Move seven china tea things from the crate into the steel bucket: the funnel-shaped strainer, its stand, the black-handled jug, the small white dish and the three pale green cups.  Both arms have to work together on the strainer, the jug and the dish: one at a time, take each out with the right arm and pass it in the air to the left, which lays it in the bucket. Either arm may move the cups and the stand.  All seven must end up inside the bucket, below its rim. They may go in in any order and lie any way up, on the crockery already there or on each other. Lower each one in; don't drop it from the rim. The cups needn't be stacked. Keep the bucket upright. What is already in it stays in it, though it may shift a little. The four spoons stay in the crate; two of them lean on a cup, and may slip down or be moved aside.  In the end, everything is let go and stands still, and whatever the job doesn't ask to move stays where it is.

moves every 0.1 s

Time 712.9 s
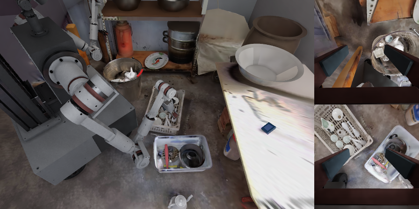C551 R518717408521596518565500424078e472705346 L385685561496600499599503488079e382678518

R500502504e501500499
R499511516502501503500e502499498
R499521529505503505500e504499495
R497531538506505508500e507498493
R493540543506507511500e510497492
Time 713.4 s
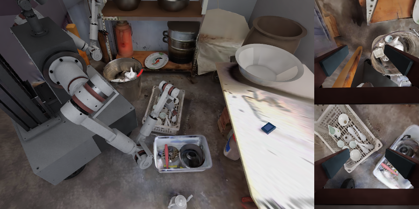C551 R519724420517595525561509421078e473705344 L385685561497600499599503488079e382678517

R488547543506510513500e511496491
R484553539505512515500e510496490
R484555531504514516500e511495490
R485552522502516516500e510496491
R489546514501515513500e508496492
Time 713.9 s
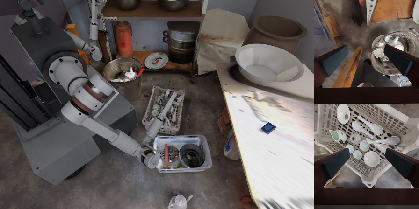C551 R512753441498594533531532411078e479702338 L385685561497600499599503488079e382678517

R492537507500512510500e506497493
R495522502500508507500e503498496
R497508500500503503500e501500499
R497502499
R497501499
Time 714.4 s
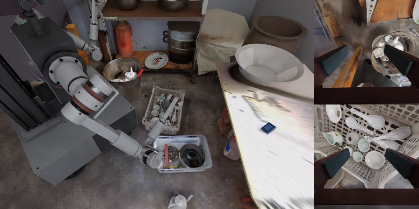C551 R511761443494594534521534408078e481701336 L385685561497600499599503488079e382678517

R498501499
R498501500
hold
R498506501499500501460
R498512502499500501460
R499510501500501500460
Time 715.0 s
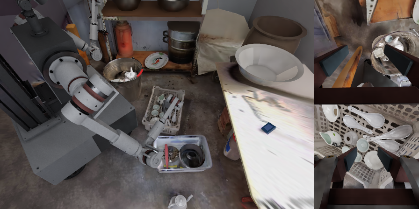C551 R511763442494594533520534408050e481702337 L385685561497600499599503488079e382678517

R499509501500500500472
R499512502500500500487
R499509501
R498509501
R499513502
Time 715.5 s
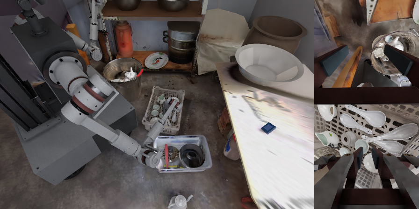C551 R511769444495594534520534408021e479702337 L385685561497600499599503488079e382678517

R499509501
R499509501
R499513502
R498509501
R498508502
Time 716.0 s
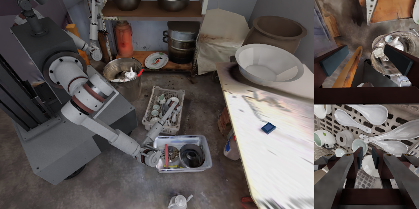C551 R510774444494594534520534408021e478703338 L385685561497600499599503488079e382678517

R499512503
R498509501
R498509501499500501500
R499512503
R498513504
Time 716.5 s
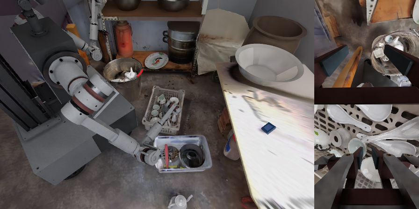C551 R510779445494594533519534408021e477704340 L385685561497600499599503488079e382678517

R498512505
R499506503500500500479
R499501501500500500479
R499500500500500500490
hold
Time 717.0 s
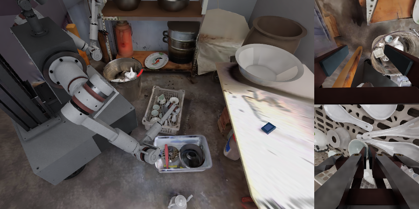C551 R510782447494594533520534408005e476704341 L385685561497600499599503488079e382678517

hold
hold
R500487500
R500474500
R501461501
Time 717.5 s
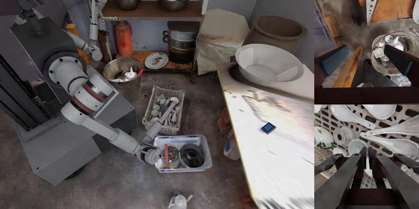C551 R508775447493594533519533408005e478703341 L385685561497600499599503488079e382678517

R502451501
R501448502
R499449503501499500496
R490452511501496500496
R481457517500493500496
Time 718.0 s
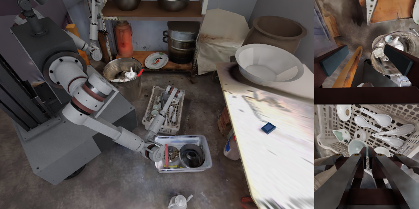C551 R507751448492594532521533408005e484701344 L385685561497600499599503488079e382678517

R474463523500491500496
R468468528501489499496
R466471528501489499496
R466472529501489500496
R466472529501489500496
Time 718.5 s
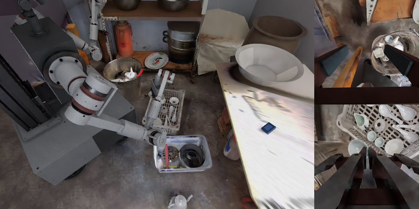C551 R488732463486594531540534415005e487698363 L385685561497600499599503488079e382678517

R465472529500489500496
R465471529500489500496
R465470531501489500496
R465471529501489500496
R465471528501489500496
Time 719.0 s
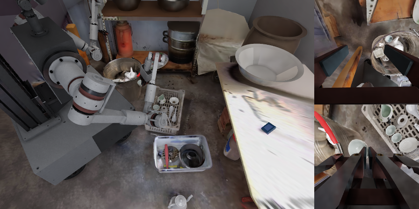C551 R471719477480594527555534424005e486693384 L385685561497600499599503488079e382678517

R465472528501489500496
R465472528500489500496
R465471529500489500496
R465470529501489500496
R465471527501489500496
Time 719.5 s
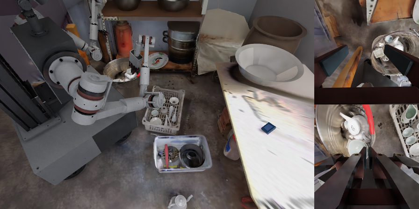C551 R450702493474594523571534438005e481681407 L385685561497600499599503488079e382678517

R466472527500489500496
R471477523500491500496
R477482518500493500496
R487489510501496500496
R497497502
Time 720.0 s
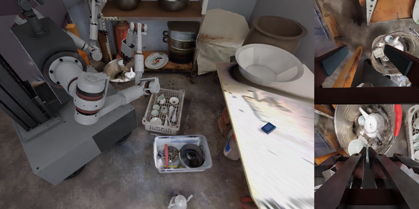C551 R438693502471594519578535448005e476671420 L385685561497600499599503488079e382678517

hold
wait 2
R496506503e499500501
R484522511499498500496e496502501
R471543518499497501496e492504501
R462561522499498501496e489508500
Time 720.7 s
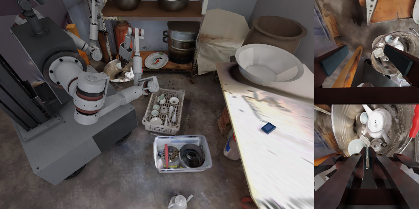C551 R430706509470594519579535450005e474672420 L385685561497600499599503488079e382678517

R459575520e487508500
R464582517e487508499
R472582513e487508499
R483573509500502498496e489507499
R490556505501502497496e492505499
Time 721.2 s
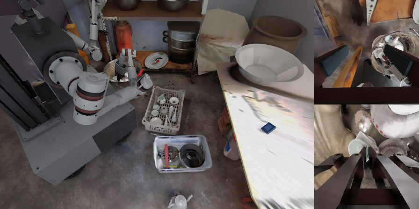C551 R415746517471594519579535449005e468676420 L385685561497600499599503488079e382678517

R496534501e495503500
R499513499e497501500
R500503500
hold
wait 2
R500499500500500500514
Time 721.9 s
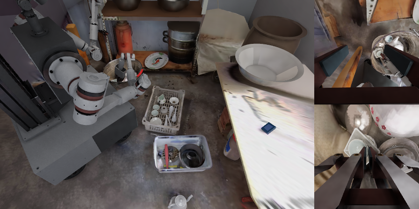C551 R414752517472594519579534449005e467677420 L385685561497600499599503488079e382678517

R500499500500500500513
R500500500500501500510
hold
hold
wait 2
R503486498
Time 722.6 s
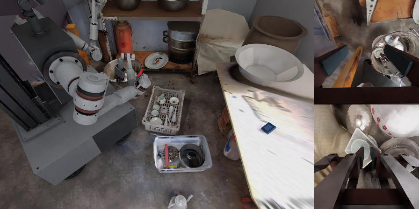C551 R414751517472594519579534449015e468677420 L385685561497600499599503488079e382678517

R506472496
R511459494
R516452491e507501495
R522454487501499500500e507506491
R524458481500498501500
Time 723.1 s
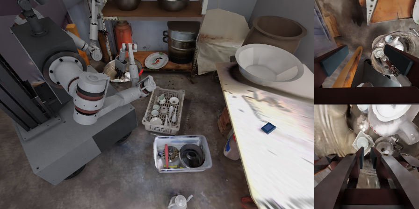C551 R421729511472594518580534450015e474676417 L385685561497600499599503488079e382678517

R531462477
R536466476501498500500
R536468475e521502485
R537469474500498499500e516502486
R534467474500498500505
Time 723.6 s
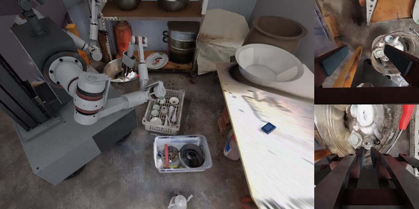C551 R440710497471594517582534453016e486675410 L385685561497600499599503488079e382678517

R535469474500498500505
R530474479
R524479483500499500500e506501493
R513489491e498504497
R502497500
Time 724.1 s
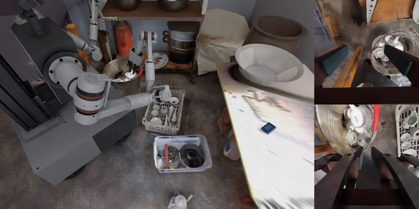C551 R452699488471594516583534455020e493674406 L385685561497600499599503488079e382678517

hold
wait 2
R505507500e501503495
R518526499501500502500e505511482
R535551494501500504500e510521465
R551574484500501504500e511526450
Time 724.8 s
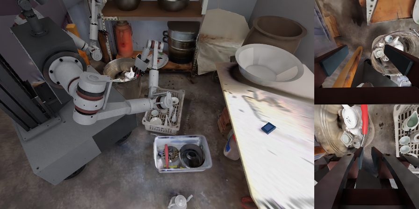C551 R462714487467593518582538458020e495680395 L385685561497600499599503488079e382678517

R563591470e511528439
R567599456e508526434
R568599442499502498500e506522432
R559589435498501497500e502516437
R546571439497501497500e501510450
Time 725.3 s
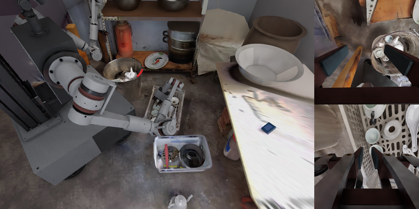C551 R495763461470594518583535457020e498691365 L385685561497600499599503488079e382678517

R527542458497501498500e500505470
R510516482e500502488
R502503497
hold
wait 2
R499506501
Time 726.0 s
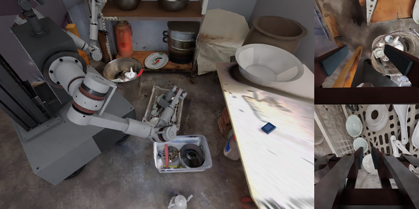C551 R500771454471594516583533456020e498692358 L385685561497600499599503488079e382678517

R498511503
R497508502
R497508502
R497512503
R498508501
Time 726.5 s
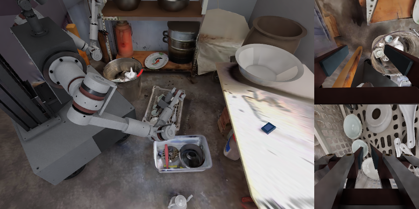C551 R499776456471594516583533456020e497693360 L385685561497600499599503488079e382678517

R497508501
R497511502
R495513502
R495512502
R497507501500499500480
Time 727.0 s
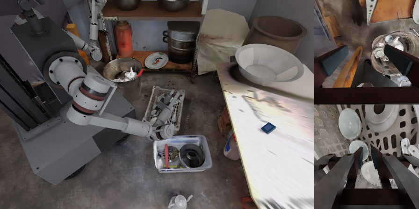C551 R498781457471594516583533456015e495694361 L385685561497600499599503488079e382678517

R499502500500500500480
R500500500500500500491
hold
hold
hold
R501486500
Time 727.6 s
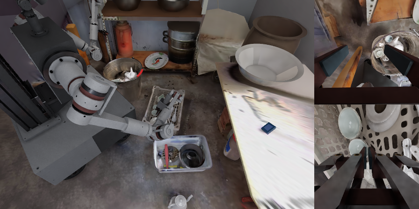C551 R497781457471594516584533456004e495694361 L385685561497600499599503488079e382678517

R502472499
R503459500
R506451500
R502448504
R498448506
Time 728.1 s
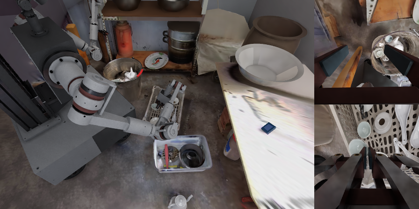C551 R497757457470594516583533456004e500690361 L385685561497600499599503488079e382678517

R487453513501501500497
R478458519
R472461523
R468463525501501500497
R468465525
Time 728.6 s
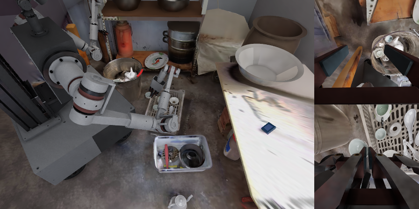C551 R484736467471594517582534453004e501687371 L385685561497600499599503488079e382678517

R467465525500501500497
R467464526
R467464526
R467464525501501500497
R467464525
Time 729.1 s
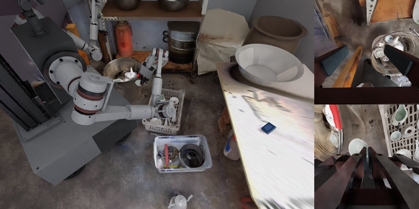C551 R467717480471594517580534451004e497682390 L385685561497600499599503488079e382678517

R467464525
R467464525501501500497e479489539
R467465524e475488539
R466464525501501500497
R467464525
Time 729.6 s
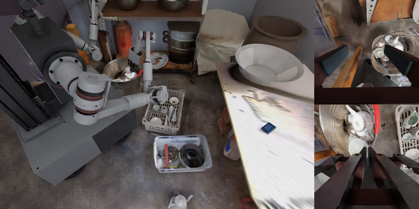C551 R449698493472594519579534450004e487674410 L385685561497600499599503488079e382678517

R467465524
R472470520500501500497e476482531
R478476516e478486524
R487487509
R496496502
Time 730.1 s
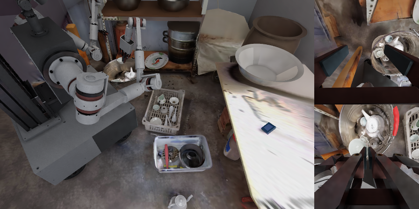C551 R438685501472594520579534450004e479666422 L385685561497600499599503488079e382678517

hold
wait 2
R496506503e499501500
R484524511499499501497e495504500
R471546519499498501497e491508499
R463566523498498501497e488511498
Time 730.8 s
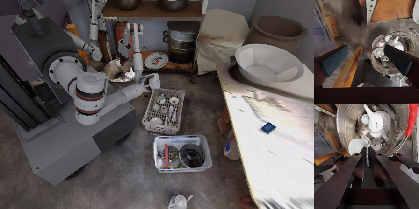C551 R430699508470594519579535450004e477669422 L385685561497600499599503488079e382678517

R461579522e486512498
R464587519e485513497
R471586514499500499497e486513497
R482578509500501498497e488511497
R490561503500501498497e491509496
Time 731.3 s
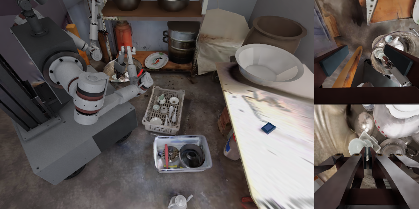C551 R415742517471594519579535449004e470675421 L385685561497600499599503488079e382678517

R495537501500501498497e494505498
R499514499e498502499
hold
hold
hold
hold
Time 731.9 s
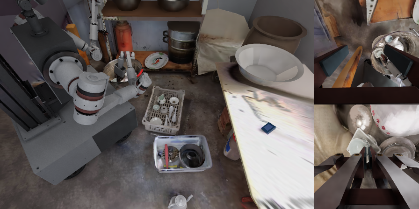C551 R414749517473594519579533449004e468676420 L385685561497600499599503488079e382678517

R500500500500500500514
R500500500500500500514
R500500500500500500511
hold
hold
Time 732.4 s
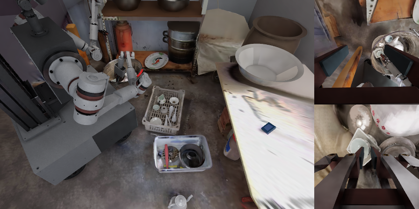C551 R414749517473594519579533449016e468676420 L385685561497600499599503488079e382678517

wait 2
R503487498
R506473496
R510461494501501500500e507502495
R516454491e507504493
R520456486500505502500
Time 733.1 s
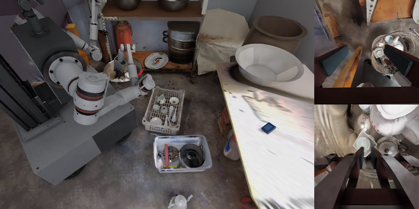C551 R417733514473594519579533448016e471675419 L385685561497600499599503488079e382678517

R527459482500508501500
R532465478501509500500
R536470476501510500500e518510479
R536471475501511500500e513511479
R534471475500512501500
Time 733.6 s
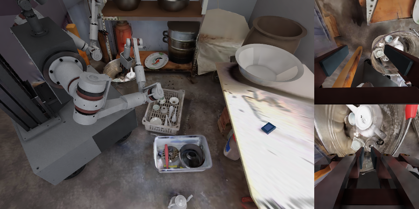C551 R434714501476594524568534435016e483678410 L385685561497600499599503488079e382678517

R534472474500511500500
R537471474501511500500
R531476479501509500505e508504487
R524481484500507500505e501505493
R511489492500504500500
